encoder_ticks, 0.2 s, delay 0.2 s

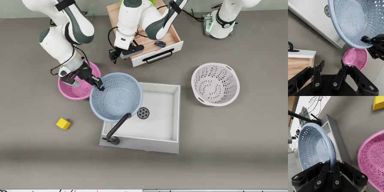R joints 27 1 4 -141 54 166 12, 497 -228 201, 31 43 -85, -40 -75 -53, 12. L joints -71 26 9 -101 -8 146 -92, 335 -137 212, 14 -30 -94, 53 -78 33, 64. Camera 843 23 1026, -34 -3 -94, 1 100 -4
2358,2057,2095,449,2658,3935,2187,12,1237,2344,2153,896,1961,3713,1004,64

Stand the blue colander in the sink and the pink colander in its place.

2404,2137,2119,512,2640,3985,2283,0,1193,2213,2189,764,2005,3657,864,65
